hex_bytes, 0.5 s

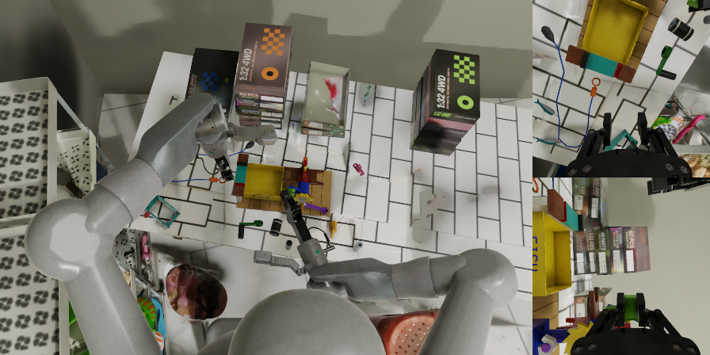R 66 1075 388, -39 0 92, 4 -100 1, 13. L -81 1027 442, 13 99 3, 26 -1 -97, 30. Camera 1236, 1 93 38, 100 -2 0

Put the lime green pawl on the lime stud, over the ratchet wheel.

7C280086D800800800FFF800800800800800800904
